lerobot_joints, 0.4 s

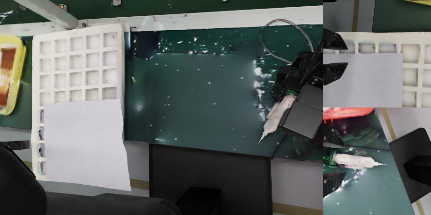R joints -4 -82 29 -123 16 -29 75, 216 -280 101, -23 11 -97, 43 90 1, 48. L joints -34 126 -81 -133 105 35 6, 90 455 108, 1 -11 -99, 8 -99 11, 27. Camera 154 -194 717, 7 32 -95, 2 -95 -32
{"right_j1.pos": -3.8, "right_j2.pos": -82.0, "right_j3.pos": 28.6, "right_j4.pos": -122.6, "right_j5.pos": 16.3, "right_j6.pos": -28.7, "right_j7.pos": 75.3, "right_grip.pos": 44, "left_j1.pos": -33.9, "left_j2.pos": 126.3, "left_j3.pos": -81.3, "left_j4.pos": -133.1, "left_j5.pos": 105.0, "left_j6.pos": 35.2, "left_j7.pos": 5.6, "left_grip.pos": 25}

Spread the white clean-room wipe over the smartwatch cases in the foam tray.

{"done": true}
